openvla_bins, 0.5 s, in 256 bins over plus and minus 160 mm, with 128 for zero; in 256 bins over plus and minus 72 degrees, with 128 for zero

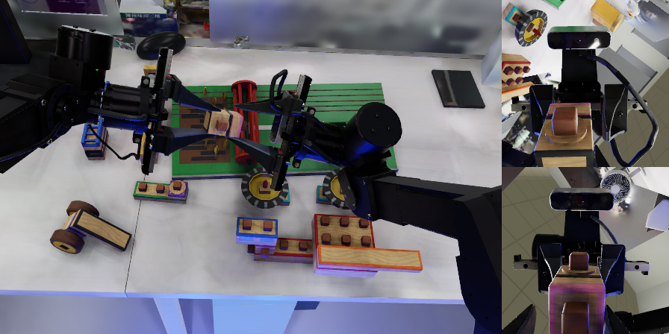R -17 -62 622, -97 -21 -9, -23 93 29, 43. L -57 -65 617, 93 11 36, 22 -93 -29, 31. Camera 700, 5 -57 -82

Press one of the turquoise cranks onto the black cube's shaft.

158 107 161 130 145 137 98 126 133 136 120 125 127 0
